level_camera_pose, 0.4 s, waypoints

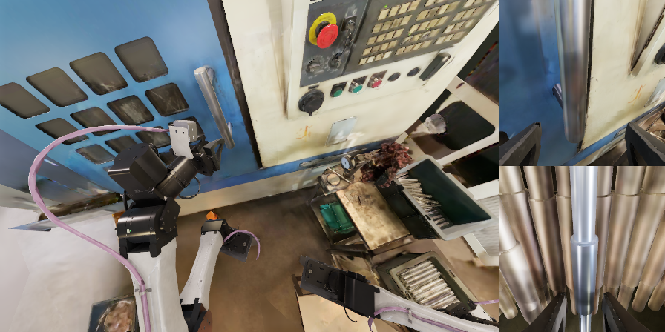R 556 874 -246, -16 98 -7, 38 0 -93, 25. L -164 339 243, 38 32 87, 92 -13 -36, 59. Camera 890, -16 89 42, 98 17 0
R639718188484598493538500407025 L459585311538532587592487464059

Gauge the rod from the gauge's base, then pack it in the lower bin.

R638710189483598494538501407026 L459585311538531587592487464060
